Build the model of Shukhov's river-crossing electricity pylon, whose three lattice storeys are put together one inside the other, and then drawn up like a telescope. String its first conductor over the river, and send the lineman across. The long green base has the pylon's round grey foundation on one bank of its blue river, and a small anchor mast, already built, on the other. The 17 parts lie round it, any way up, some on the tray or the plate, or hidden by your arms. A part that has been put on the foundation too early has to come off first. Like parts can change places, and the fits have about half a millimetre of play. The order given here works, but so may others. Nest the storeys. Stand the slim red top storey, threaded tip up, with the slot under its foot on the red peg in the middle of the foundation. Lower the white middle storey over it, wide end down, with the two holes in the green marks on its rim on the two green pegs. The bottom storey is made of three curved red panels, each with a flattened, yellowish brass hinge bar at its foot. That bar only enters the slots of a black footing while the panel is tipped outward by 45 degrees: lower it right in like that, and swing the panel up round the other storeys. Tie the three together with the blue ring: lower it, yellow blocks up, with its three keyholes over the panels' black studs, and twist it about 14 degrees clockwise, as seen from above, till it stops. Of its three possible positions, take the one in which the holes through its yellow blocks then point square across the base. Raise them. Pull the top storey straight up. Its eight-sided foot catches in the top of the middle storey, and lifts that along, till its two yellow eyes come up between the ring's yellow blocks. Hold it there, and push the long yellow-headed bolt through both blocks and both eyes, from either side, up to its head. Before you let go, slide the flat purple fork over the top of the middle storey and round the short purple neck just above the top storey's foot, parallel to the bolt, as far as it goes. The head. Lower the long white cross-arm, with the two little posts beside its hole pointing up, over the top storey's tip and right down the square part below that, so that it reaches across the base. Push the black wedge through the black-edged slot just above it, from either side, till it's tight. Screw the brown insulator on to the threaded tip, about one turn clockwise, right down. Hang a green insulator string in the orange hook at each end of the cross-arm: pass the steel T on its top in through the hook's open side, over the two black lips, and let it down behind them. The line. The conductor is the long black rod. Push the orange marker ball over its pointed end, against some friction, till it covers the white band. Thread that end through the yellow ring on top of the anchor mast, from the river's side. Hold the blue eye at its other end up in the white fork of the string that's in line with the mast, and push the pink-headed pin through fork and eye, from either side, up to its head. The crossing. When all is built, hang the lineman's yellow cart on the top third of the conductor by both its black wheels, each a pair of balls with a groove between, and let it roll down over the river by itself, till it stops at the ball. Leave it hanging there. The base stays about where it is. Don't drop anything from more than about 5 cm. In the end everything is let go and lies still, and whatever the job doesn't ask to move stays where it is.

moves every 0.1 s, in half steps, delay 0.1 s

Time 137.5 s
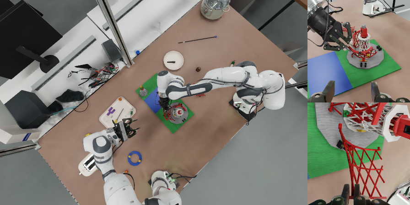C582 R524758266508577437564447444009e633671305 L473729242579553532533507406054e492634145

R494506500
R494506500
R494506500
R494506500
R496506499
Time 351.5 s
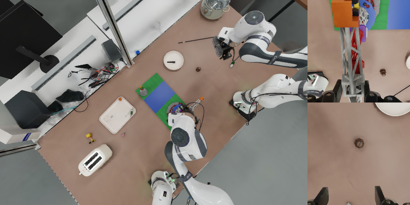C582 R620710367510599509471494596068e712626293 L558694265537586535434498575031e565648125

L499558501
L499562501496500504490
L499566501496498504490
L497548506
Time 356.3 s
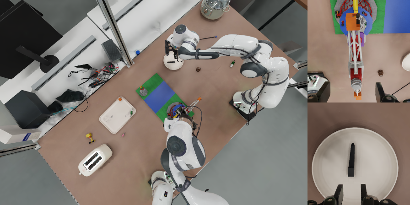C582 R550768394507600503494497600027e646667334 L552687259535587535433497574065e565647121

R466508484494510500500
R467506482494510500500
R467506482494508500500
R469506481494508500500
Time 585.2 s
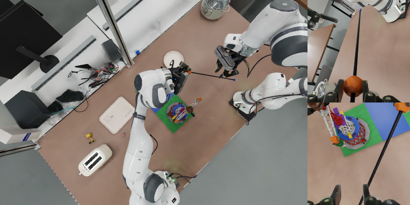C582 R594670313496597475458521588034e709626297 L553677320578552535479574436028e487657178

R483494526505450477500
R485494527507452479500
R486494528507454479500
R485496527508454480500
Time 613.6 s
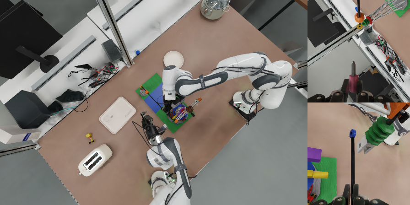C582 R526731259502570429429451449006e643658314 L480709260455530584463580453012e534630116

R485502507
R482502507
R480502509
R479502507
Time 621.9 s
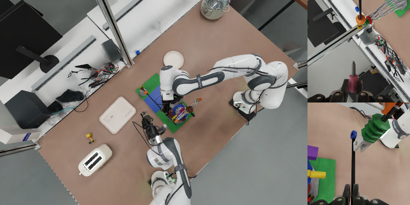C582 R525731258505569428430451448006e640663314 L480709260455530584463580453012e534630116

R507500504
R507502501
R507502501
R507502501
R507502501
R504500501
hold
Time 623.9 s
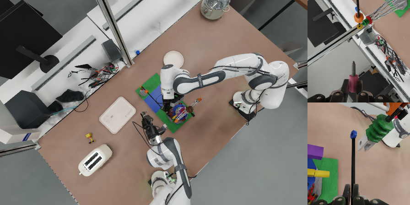C582 R526731260505569428430451448006e641662314 L480709260455530584463580453012e534630116

R489500500
R489500500
R489500500
R489500500
R489502500
R489502500
R489502500
R492504500
R499504499
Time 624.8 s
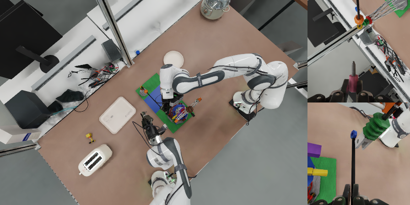C582 R524731260504569427430450449006e640663314 L480709260455530584463580453012e534630116

R504504496
R507502496
R508500497
R508500497
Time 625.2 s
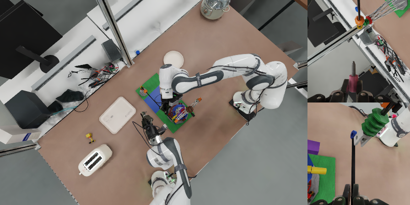C582 R524731260505569427430450448006e639664314 L480709260455530584463580453012e534630116

R507498498
R507498498
R506498500
R506498500
R506498500
R506498500
R504498501
R504498501
R504498501
R503500503
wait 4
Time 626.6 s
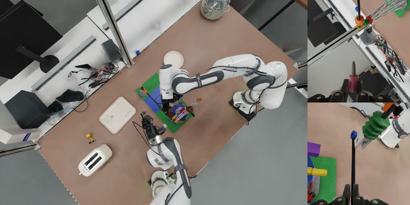C582 R524731260505569428431451448006e639664314 L480709260455530584463580453012e534630116

hold
hold
hold
hold
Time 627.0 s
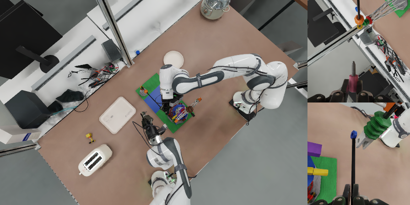C582 R525731260505569428430451448006e639663314 L480709260455530584463580453012e534630116

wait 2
R496500501
R496500504
R493500507
R492500509
R490502510
R489502511
R487502513
R486502512
R486500509
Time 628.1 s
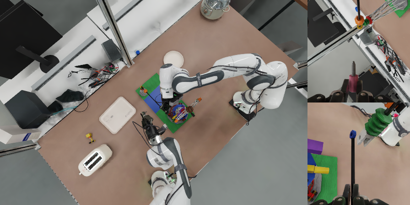C582 R524732262505569428430451448006e639663315 L480709260455530584463580453012e534630116

R487500507
R486500506
R487500504
R487500504
R489500503
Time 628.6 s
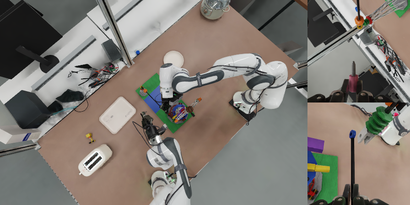C582 R524732262505570429430451448006e639664315 L480709260455530584463580453012e534630116

R489500500
R490500499
R494498494
R497498492
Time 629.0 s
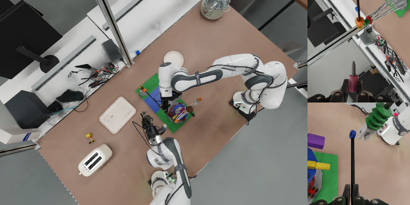C582 R523732264505569428430451448006e638665315 L480709260455530584463580453012e534630116

R500498492
R501498493
R501498496
hold
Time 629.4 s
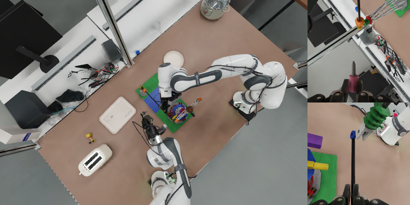C582 R522732262505569428430451448006e638666315 L480709260455530584463580453012e534630116

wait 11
R501496501 L522504488510498493490
R501492501 L545510477521496484490
R503490500499500499495 L576518462534494474490
R503488500 L598524445543492470490
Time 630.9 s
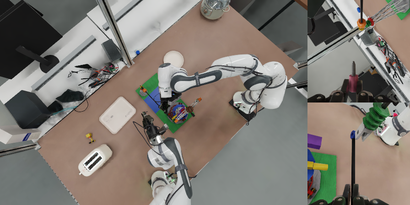C582 R522732262505569428430451448006e638666315 L484710260456528585469585457012e534630115

R504486501496500499495 L619526426550486468490
R504484499 L627520409555480467490
R504484499 L627510400555476472490
R504482499494500497495 L619502398555476478490
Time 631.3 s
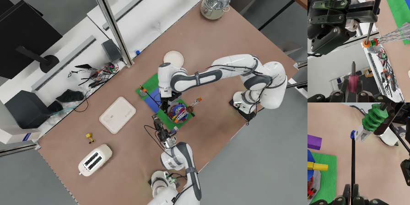C582 R522731263505569428430451448006e638666315 L505719253453519586490596473012e537632109

R504484499 L596496409549478487490e540530427
R503486497 L575494422542480491490e526520456
R503490497 L551492438534484494490
R501492496 L537496453527486495490
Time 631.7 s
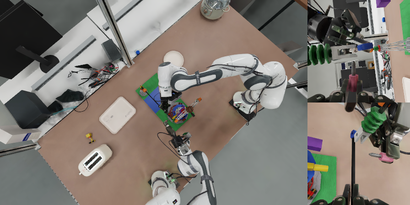C582 R523730263506569427430451448006e638666315 L520720243445507583498599490012e542635103

R501492496 L515498470520490497490
R501494496 L503498483514494497490
R499496496 L491496494508496497490
R499498496 L486496497507496496490
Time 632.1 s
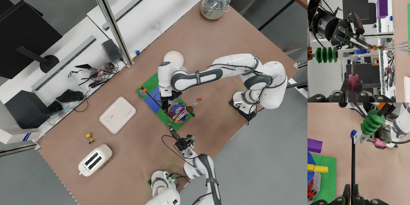C582 R523729263506568427430451449006e638666315 L525720239443501582498600497012e544636102

L487494499507496496490
L489494497507496496490
L491494497506498497490
L494496497
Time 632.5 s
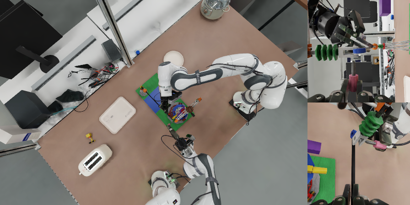C582 R523729262506567426429450449006e638666315 L524720239441501581500600499012e544635103

L496498499
hold
hold
hold
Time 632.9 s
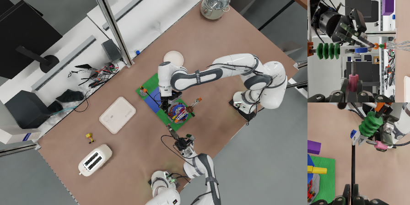C582 R523729262506567426429450449006e638666315 L523720239441500581501600500012e543635103

hold
R497502497
R497498497
R497496497
R497496497
R497496497
R497496497
R497496497
R497498497 L504498501
L504498501
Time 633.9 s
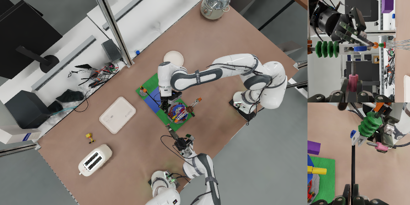C582 R523728262506567426429451450006e638667315 L523720239441500580501600500012e543635103

L504498501
L504498501
L504498501
hold
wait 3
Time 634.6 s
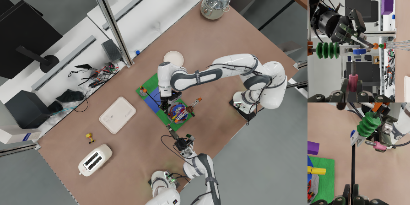C582 R523728262506567426429450450006e637667315 L524720239441500581500600500012e543635103

hold
R499498501
R499496501
R500494503
R501492501
R501490501
R500488503
R500488503
R499490501
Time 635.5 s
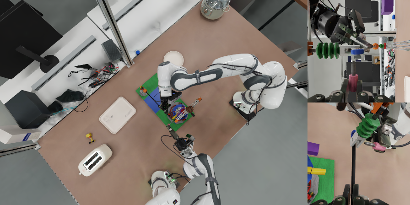C582 R523727262506567426429450449006e637667315 L524720239441500581500600500012e543635103

R499492501
R499494501
R499494501
R499494501
R500494500
R501496501
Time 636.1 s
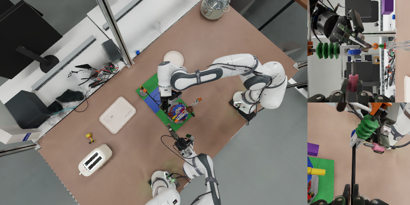C582 R522727262506567426429450450006e637667315 L524720239441500581500600500012e543635103

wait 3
R500500506
R499502507499500499494
R496502510
R495502511
R492504514
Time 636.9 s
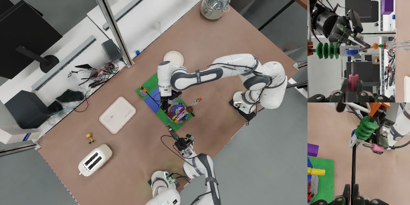C582 R523726262507567426429450449006e637667315 L524720239441500581500600500012e543635103

R489506517
R486508517497500497494
R485510519
R482512519
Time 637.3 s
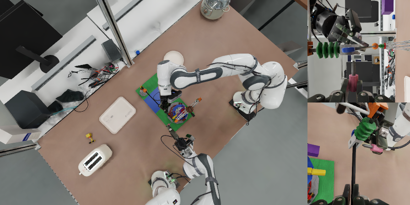C582 R522725263508566425429450450006e637668315 L524720239441500581500600500012e543635103

R482514519
R485516513
R487516510
R492516506
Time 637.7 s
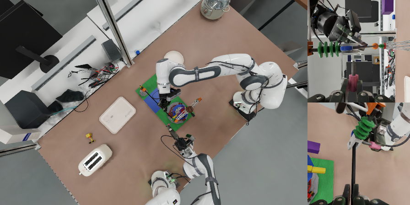C582 R521725265507564424429450451006e635671316 L524720239441500581500600500012e543635103

R493516504
R493518504
R493518504
R496516504
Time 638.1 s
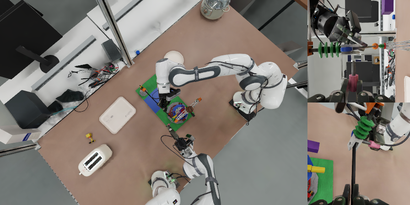C582 R520725265507565424429450451006e635672316 L524720239441500581500600500012e543635103

R497514503
R499508501
R501504501
hold
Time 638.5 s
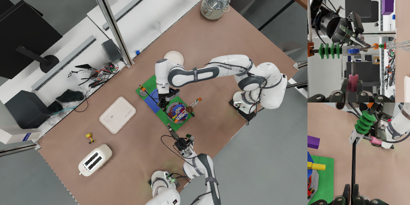C582 R520727265507565425429450450006e634673315 L524720239441500581500600500012e543635103

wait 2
R501500501500502500494
R500500500499502501494
R500500500497502503494
R500500500496504504494
R500500500494504506494
R501498499494504506494
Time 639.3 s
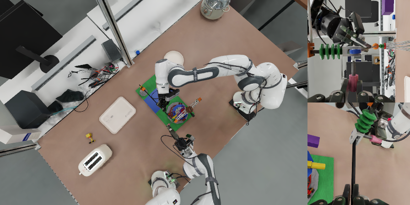C582 R519728266506565425429450451006e634673315 L524720239441500581500600500012e543635103

R507494498493500504495
R511490497493498504495
R511488497493498504495
R513490496493498504494
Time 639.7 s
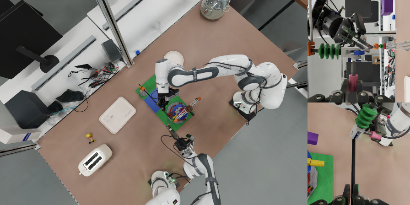C582 R518728266505565424429449452006e635673316 L524720239441500581500600500012e543635103

R513494496
R511498494
R507502493
R503504494
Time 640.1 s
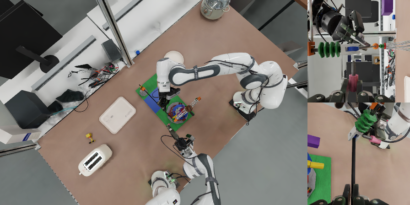C582 R520727266504563423430447453006e636670317 L524720239441500581500600500012e543635103

R499504496
R497502497
R497502497
R497502497
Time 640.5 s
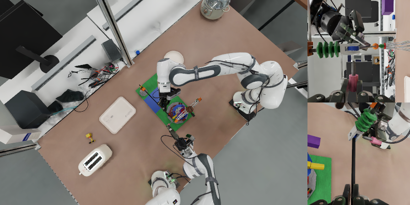C582 R520727266504563423430447452006e636670317 L524720239441500581500600500012e543635103

R497502497
R497502497
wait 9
R497498503
R497498503
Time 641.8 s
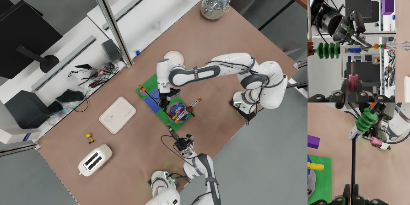C582 R520727265505563423430447452006e636670317 L524720239441500581500600500012e543635102

R499498504
R499498504
R499498504
hold
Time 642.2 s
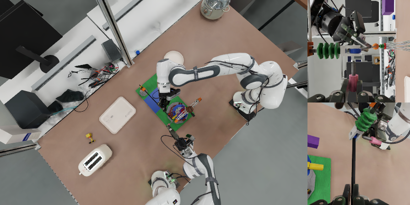C582 R520727265505563422430447452006e636670317 L524720239441500581500600500012e543635102

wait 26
L501502501
L504502504
L506502506
L510502507
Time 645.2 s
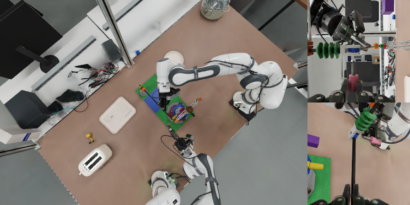C582 R520727266505563422430446453006e636671317 L523720239441500581500600500012e544635103

L513502510
L514502511
L514502511
L514502511
